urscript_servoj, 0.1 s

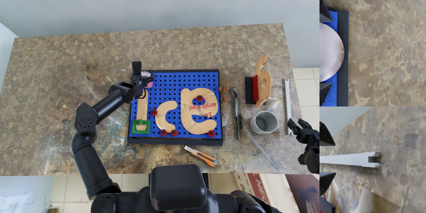R joints 75 -67 -59 -99 103 -23 -6, 366 -640 57, 71 -7 -70, 10 100 0, 43. L joints 92 146 68 -72 119 14 34, 683 194 26, 65 -2 -76, -3 -100 0, 93. Camera 145 -14 1127, 28 9 -95, 1 -100 -9
servoj([1.3117, -1.1627, -1.0243, -1.7269, 1.7956, -0.4071, -0.1055]) # right
rq_move(149) # right
servoj([1.6037, 2.5523, 1.1941, -1.2497, 2.0825, 0.2424, 0.5983]) # left
rq_move(24) # left

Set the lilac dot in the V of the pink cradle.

rq_move(152) # right
servoj([1.6046, 2.5243, 1.1947, -1.3009, 2.0791, 0.2273, 0.6190]) # left
rq_move(62) # left
